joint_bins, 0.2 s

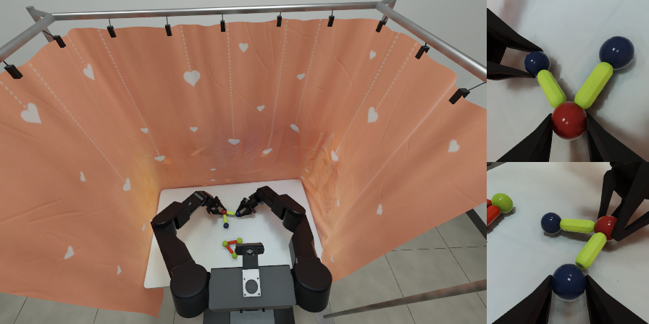R joints -60 6 78 -36 10 69 -47, 458 40 35, -37 79 -49, 90 44 3, 33. L joints 62 -31 -86 60 -34 -40 59, 474 138 35, -22 -70 -68, -62 64 -46, 33. Camera -117 26 1252, 63 -2 -78, -3 -100 -1

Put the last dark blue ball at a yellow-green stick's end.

128 128 127 127 127 128 129 58 128 128 128 127 128 128 129 66
